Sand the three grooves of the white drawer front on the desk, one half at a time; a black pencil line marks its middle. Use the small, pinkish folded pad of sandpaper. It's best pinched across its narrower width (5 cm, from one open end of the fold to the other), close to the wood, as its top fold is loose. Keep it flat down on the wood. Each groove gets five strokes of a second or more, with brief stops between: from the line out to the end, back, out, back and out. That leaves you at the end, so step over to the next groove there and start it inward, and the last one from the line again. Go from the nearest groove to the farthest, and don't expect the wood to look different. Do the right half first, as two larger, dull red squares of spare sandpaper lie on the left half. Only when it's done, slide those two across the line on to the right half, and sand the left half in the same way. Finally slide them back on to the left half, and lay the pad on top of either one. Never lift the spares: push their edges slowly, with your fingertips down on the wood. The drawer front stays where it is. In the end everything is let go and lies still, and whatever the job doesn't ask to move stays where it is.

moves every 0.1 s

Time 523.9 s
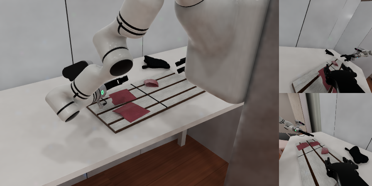C530 R543627523411546502502500600064e597559481 L481619477537524590587457476064e485560397

R495501498 L500503494499503503494
R490501495500499499500 L499506488498506506494
R484502492 L498508481498510510489
R480502489500498499500 L497510476497512512489
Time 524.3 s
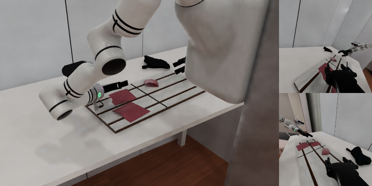C530 R539627521412548501501499600064e593560479 L482621472544530584588465467055e481558396

R478503488e475497495 L494511474496512513489
R477503489500498498500e475496495 L496511474497512513489
R477503487500497497500 L497511475497513513490
R478502489 L496511475496513512494e491492506
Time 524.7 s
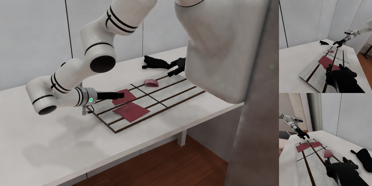C530 R531629517413550500499499600064e585559476 L480626462551543574586480453041e476556394

R478503488499498499500 L497509476497513512500e495493511
R478502489 L499512473496514513500
R487501494 L499507485497508508500
R488501494500499499500e488495498 L501505488498506506500
